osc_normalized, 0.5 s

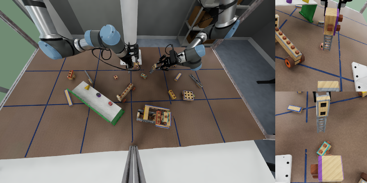R 383 6 293, -26 32 -91, 96 -2 -28, 31. L 367 222 252, -15 -77 -62, -93 -10 35, 31. Camera 857 1 809, -41 7 -91, 6 100 5

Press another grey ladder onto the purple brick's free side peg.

[0.000, 0.000, 0.000, 0.000, 0.000, 0.000, 1.00, 0.017, -0.170, 0.024, -0.066, -0.031, -0.040, 1.00]
